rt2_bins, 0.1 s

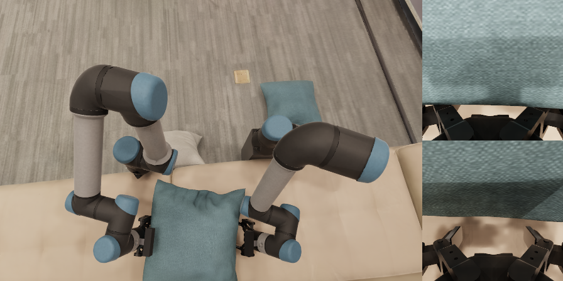R -416 -92 448, 20 54 -82, 97 -21 9, 85. L -345 273 527, 4 -22 -97, -97 21 -9, 85. Camera -294 10 1534, 30 -5 -95, -15 -99 0

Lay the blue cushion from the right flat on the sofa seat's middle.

0 128 131 128 127 128 130 0 126 131 127 127 128 130 0
